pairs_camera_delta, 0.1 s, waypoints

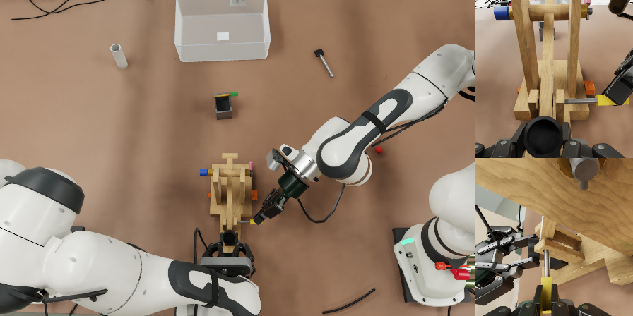R 59 170 1093, -66 72 21, 4 -25 97, 12. L -22 220 1081, 3 -58 82, 100 1 -3, 39. Camera 1154, -1 -42 -91

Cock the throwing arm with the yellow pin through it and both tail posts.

R: position x=-5 y=+3 z=+0 rotation rx=+0.2 ry=-2.4 rz=+4.9 grip=-12 | L: position x=+0 y=+0 z=+0 rotation rx=-0.1 ry=-0.2 rz=+0.1 grip=-38
